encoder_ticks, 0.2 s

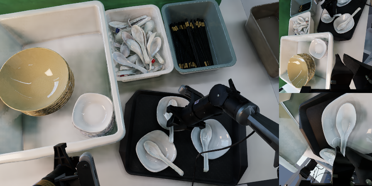R joints 11 101 -54 40 53 10, 270 -118 54, -9 52 -85, -40 -80 -45, 24. L joints -40 51 -52 0 61 50, 174 145 225, 41 -36 -84, -91 -9 -41, 15. Camera 132 18 793, 34 -5 -94, -13 -99 0
2178,3199,1429,2507,2651,2166,24,1591,2633,1457,2048,2744,2618,15

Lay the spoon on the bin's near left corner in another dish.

2180,3200,1427,2504,2658,2169,24,1591,2633,1457,2048,2744,2618,15
